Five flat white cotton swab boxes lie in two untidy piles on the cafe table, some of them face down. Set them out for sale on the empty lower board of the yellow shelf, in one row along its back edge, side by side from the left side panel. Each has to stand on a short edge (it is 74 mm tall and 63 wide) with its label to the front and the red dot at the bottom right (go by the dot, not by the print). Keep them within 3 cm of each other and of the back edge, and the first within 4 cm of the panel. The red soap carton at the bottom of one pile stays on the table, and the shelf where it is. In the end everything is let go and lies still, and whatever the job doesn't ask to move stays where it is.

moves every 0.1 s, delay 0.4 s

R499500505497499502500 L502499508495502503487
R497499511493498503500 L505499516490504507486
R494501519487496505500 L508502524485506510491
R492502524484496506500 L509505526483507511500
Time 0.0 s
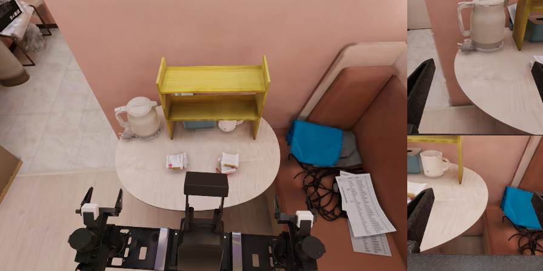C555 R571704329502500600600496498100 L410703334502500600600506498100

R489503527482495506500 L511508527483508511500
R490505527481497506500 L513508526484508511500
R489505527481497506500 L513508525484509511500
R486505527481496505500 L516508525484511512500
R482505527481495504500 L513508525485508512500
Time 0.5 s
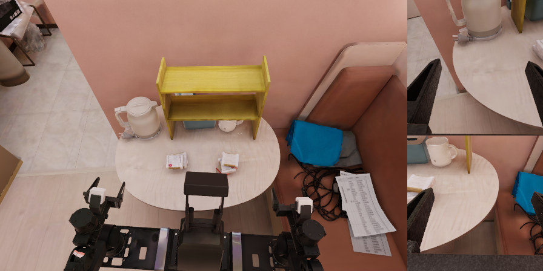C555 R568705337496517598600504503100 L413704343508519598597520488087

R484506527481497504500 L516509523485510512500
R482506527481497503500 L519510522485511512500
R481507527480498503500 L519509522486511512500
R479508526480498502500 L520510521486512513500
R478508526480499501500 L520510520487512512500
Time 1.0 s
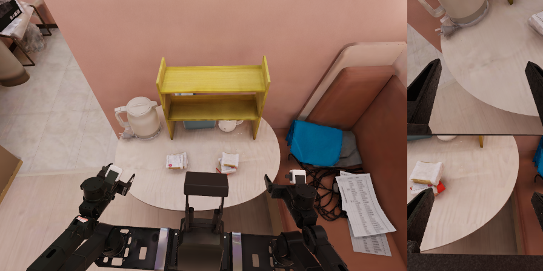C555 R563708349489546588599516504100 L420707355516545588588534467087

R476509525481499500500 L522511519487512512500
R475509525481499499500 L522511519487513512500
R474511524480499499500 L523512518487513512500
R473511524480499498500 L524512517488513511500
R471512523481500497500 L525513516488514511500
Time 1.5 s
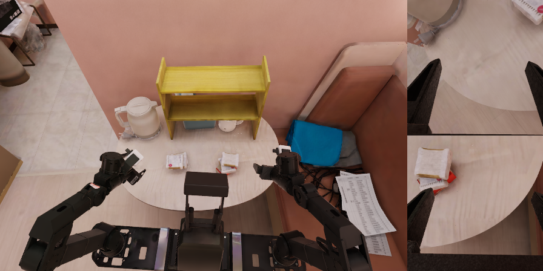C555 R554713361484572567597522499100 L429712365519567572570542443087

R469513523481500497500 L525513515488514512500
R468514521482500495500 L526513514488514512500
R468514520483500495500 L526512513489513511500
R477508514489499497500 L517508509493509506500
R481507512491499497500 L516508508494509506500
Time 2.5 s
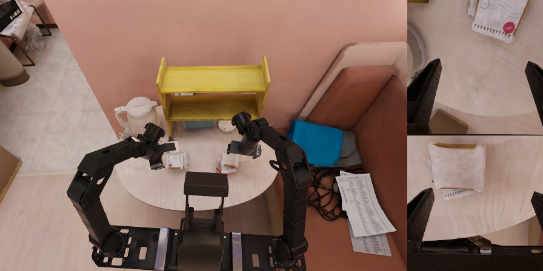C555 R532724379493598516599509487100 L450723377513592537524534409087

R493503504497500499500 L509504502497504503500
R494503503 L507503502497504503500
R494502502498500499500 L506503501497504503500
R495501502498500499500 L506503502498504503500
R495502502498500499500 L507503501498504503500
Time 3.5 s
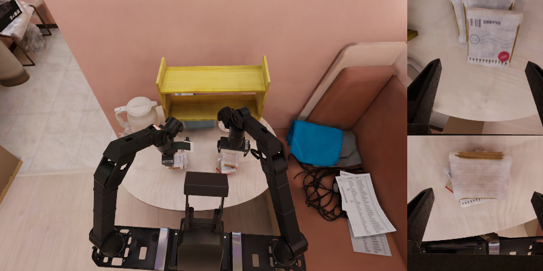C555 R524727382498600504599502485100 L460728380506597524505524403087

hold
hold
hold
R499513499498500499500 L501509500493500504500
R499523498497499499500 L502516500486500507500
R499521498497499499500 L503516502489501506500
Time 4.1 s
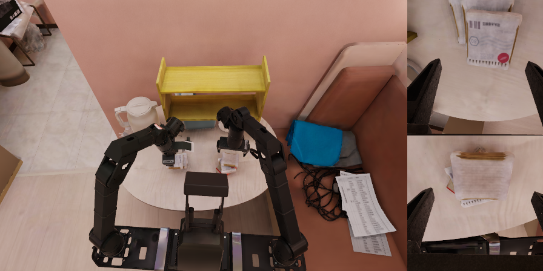C555 R524727383498600504599502485100 L460728380506597523504523403087

R499516498 L503515502494500503500
R499511499 L501513501
R499510499 L501514501498500501500
R499508499499500500500 L500514500
R499505499 L500510499
R499504500 L500507499
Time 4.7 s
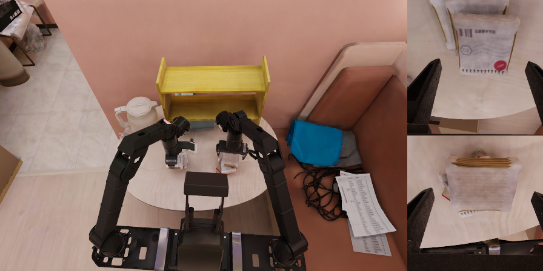C555 R524735382500600501599500486100 L460734381498599510502510401087

R499505500 L500507499
R499506500 L499508499
R499507499 L500509499
R499507499 L499510499
R499505500 L499507498
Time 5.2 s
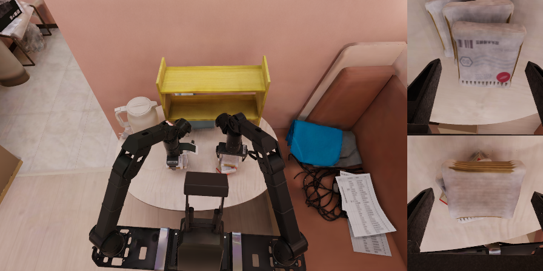C555 R524738382500600500599500486100 L461739381497600509502509400087

R499503500 L499504498
hold
hold
hold
R499500500500499500460 L500501499499500500460
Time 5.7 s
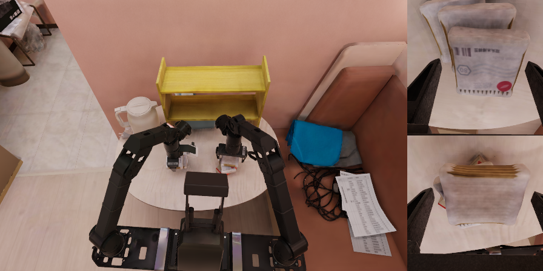C555 R523740382500600500599500486100 L461742381497600509502509400087

R500500500500500500460 L500500499499500500460
R500500500500500500460 L500500499499500500460
R500500500500500500460 L500500499500500500460
R500500500500500500460 L500500500500500500460
R500500500500500500460 L500500500500500500460
R500494500 L501487501500499500490
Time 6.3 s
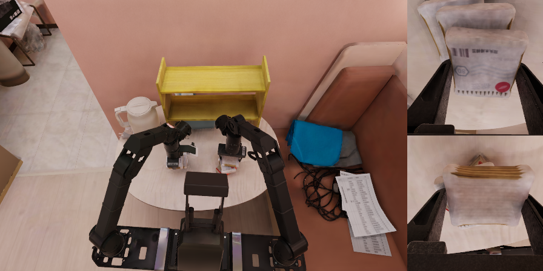C555 R523740382500600500599500486073 L461742381497600509502509400064

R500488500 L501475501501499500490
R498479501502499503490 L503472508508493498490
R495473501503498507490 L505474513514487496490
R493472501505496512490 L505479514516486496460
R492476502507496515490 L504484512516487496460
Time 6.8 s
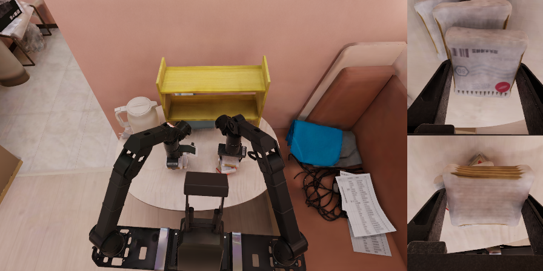C555 R523740382500600500599500486073 L460741380495600507502507400064

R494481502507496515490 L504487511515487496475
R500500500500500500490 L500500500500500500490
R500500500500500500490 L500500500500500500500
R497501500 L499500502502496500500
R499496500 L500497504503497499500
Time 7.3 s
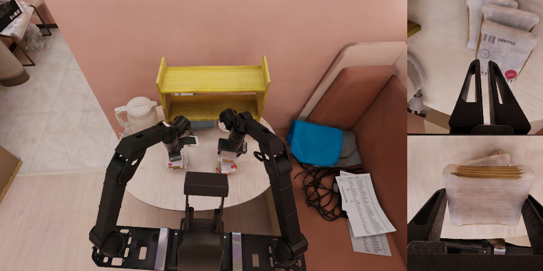C555 R519729382483598506598517492073 L462730386499596528525527407006

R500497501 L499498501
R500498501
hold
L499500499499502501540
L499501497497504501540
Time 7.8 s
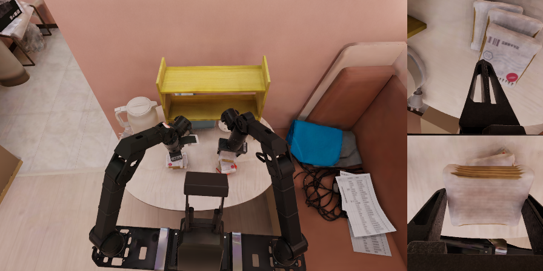C555 R519729382481598506598519493073 L463730387499595530527529408000

L497503495493506502540
L496504495491507502540
L495506495490508503540
L496506495490508503530
L496508495490508502514
L496511495490508501500
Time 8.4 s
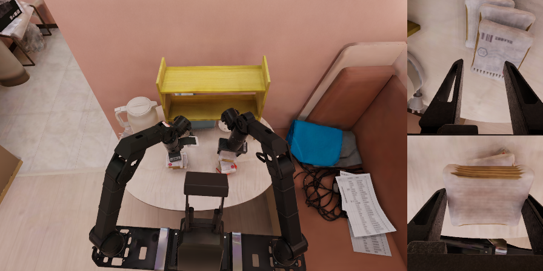C555 R519728382481598507598520493073 L462731385499597524520524405049

L497514498494504501500
L498514501
L499513501
L498509499
L498508499
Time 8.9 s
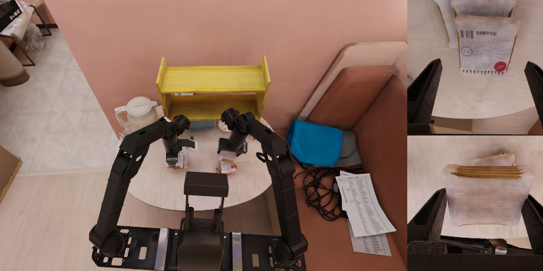C555 R519728382481598507598520493073 L460735382497600508506508401086

L499508500
L499509500
L499509500
L499508500
L499507500
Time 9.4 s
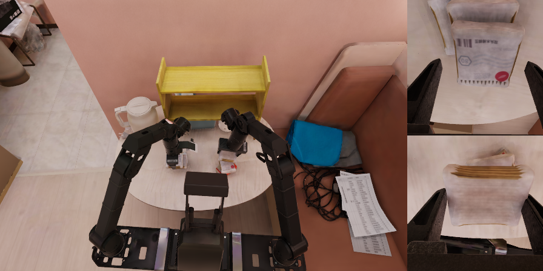C555 R519728382481598507598520493073 L460739382497600507506508400086

L499505500
L499503500
L499502500
hold
hold
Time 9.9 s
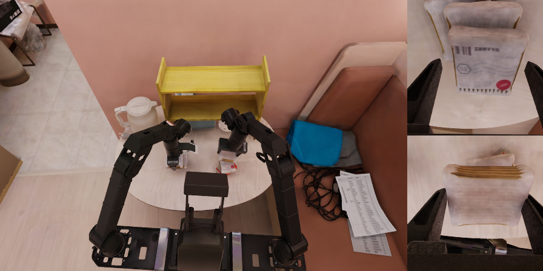C555 R519728382481598507598520493073 L460742382497600507506508400086

hold
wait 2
L500502500500500500490
L500504499500500500490
L500503499500500500494
hold
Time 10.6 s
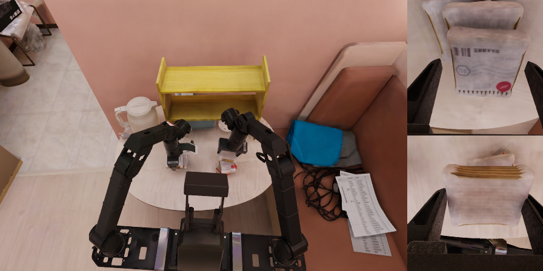C555 R519728382481598507598520493073 L460742382497600507506507400086

hold
hold
L500500500500500500460
L500500500500500500460
L500500500500500500460
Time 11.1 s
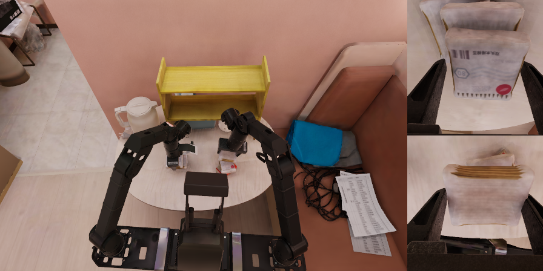C555 R519728382481598507598520493073 L460743382497600507506507400077

L500500500500500500460
L500500500500500500460
L500500500500500500460
R499498500501499503490 L500488500
R497495500502498506490 L500476500
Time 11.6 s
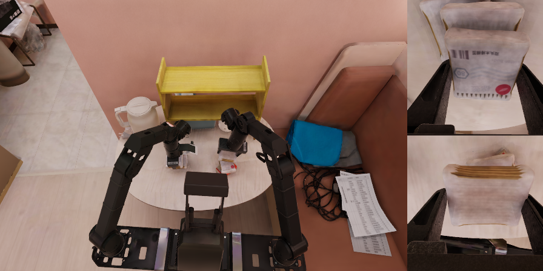C555 R519728382481598507598520493073 L460743382497600507506507400064

R495490500504497510490 L503472507507494498490
R494488500505497512490 L505473514514489496490
R494487501505497514490 L505478515517487496490
R494487500505496514490 L505483512516487496490
R494488500505496513490 L505486511515487496490
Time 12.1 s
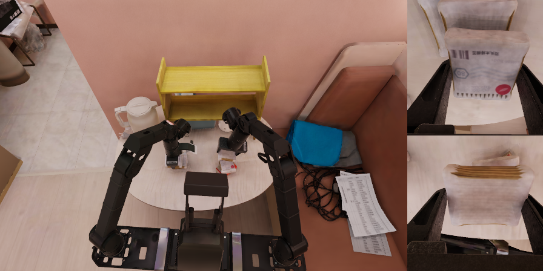C555 R518727383474596509596526496073 L459739381496600506507507401064

R494488500505496514490 L505486511515487495490
R493488500505496514490 L505486511515487494490
R494488500505496514490 L505486511515487494490
R493488500505496514490 L505486511515488494490
R494488501505496513490 L505486511515488493490
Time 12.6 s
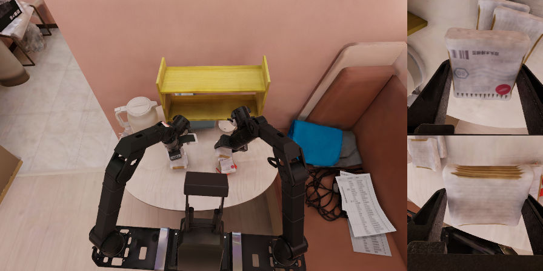C555 R514720383451586515587548507073 L462730389499595532532530410064

R494488500505496513490 L505486511515488492490
R494487500505496514490 L505486511515489492490
R494488500505496514490 L505486511515489492490
R494488500505496514490 L505486511515489491490
R494488500504496514490 L505486511515489490490
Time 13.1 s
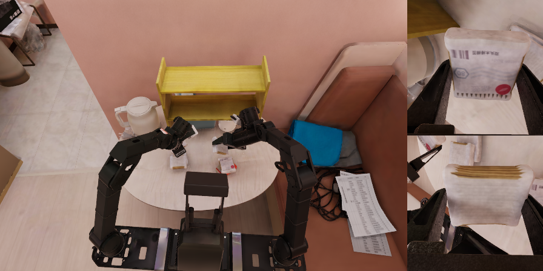C555 R510713384430570518572567519073 L464724395499584554556545431064

R494488500504496514490 L505486510515490490490
R493488500504496514490 L505486510516490490490
R493489500504495514490 L505485511516490490490
R493488500504495514490 L505486511515491489490
R494489501504496514490 L505486511515492489490
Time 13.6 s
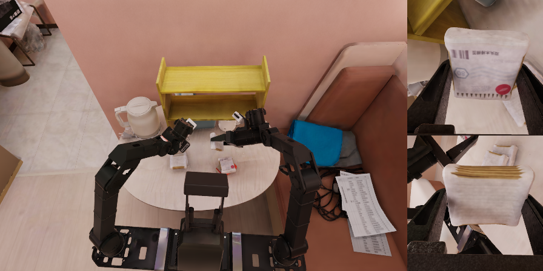C555 R506706384414548517551580531073 L466718401499568573576549456064

R494491500504495513490 L505488511515492489490
R493491500504495513490 L505488511515492488490
R493491501504495514490 L505490511515493488490
R493491500505495514490 L505489511516493488490
R495495500503496510490 L505489511516493488490
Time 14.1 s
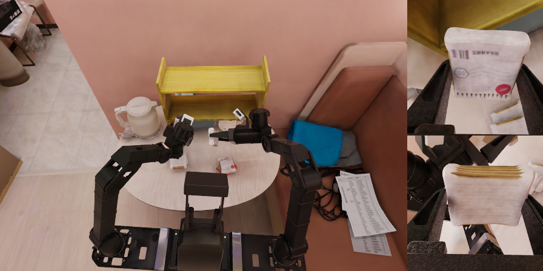C555 R503698384404524513527587542073 L468710407496547588590540482064

R496498499502497506490 L506490510515494488490
R497500499501499503490 L504494506509497493490
R498502499 L503495505508498494490
R499503499 L503493505509498493490
R499503500 L503493506509498493490
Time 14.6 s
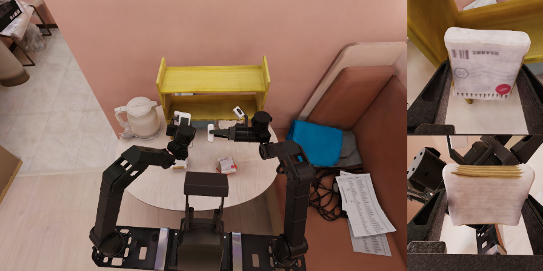C555 R500692385400502506505587549073 L470704413492523597598521503064

R499502500 L502497505506498495490
R499502500 L502496504506498495490
L502494505507498495490
L502493505508498494490
L502496504506499496490
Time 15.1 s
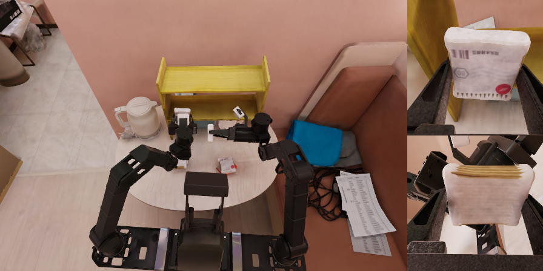C555 R500692384400500506503586550073 L472701415490510599599508509064

L501498502503499498490
L501498501
L501497500
L501497500
L501497500
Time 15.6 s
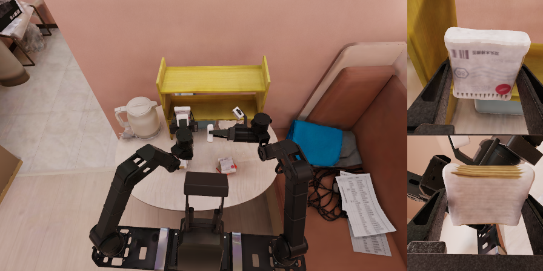C555 R500692384400500505503587550073 L472700417488502599599499512064

L501498500
hold
hold
hold
L498501515
L495504529
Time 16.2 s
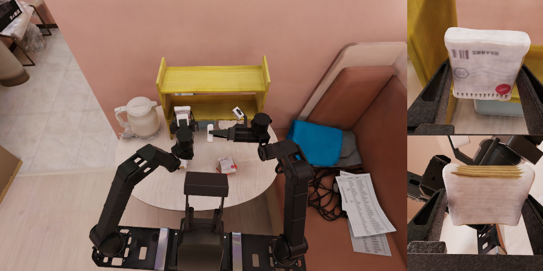C555 R499692384400500505503587550073 L472699417488501599599499512064

L492507536
L490508537499498500490
L492505537
L493503533
L493502531
L494502528
L494501525
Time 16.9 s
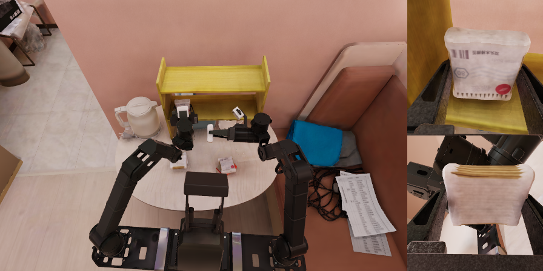C555 R499692384400500505503587550073 L471701430487501599599499513064

L495501517
L496501513
L497501512
L496502513
L496502511
